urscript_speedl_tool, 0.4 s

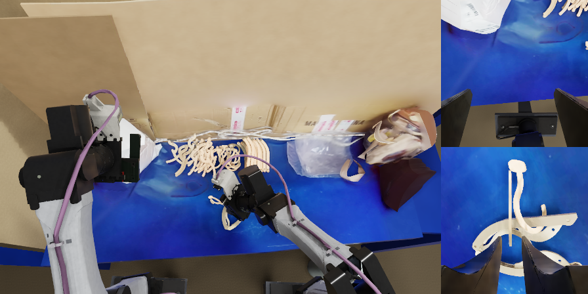R 43 875 193, -60 77 21, 51 16 84, 21. L -231 607 226, 2 86 51, 100 0 -4, 87. Camera 921, 1 91 42, 100 -1 0

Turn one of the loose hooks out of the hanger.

speedl(in_tool([-0.001, 0.000, -0.001, 0.00, 0.00, 0.00]), a=5) # right
rq_move(196) # right
speedl(in_tool([0.000, 0.000, 0.000, 0.00, 0.00, 0.00]), a=5) # left
rq_move(0) # left
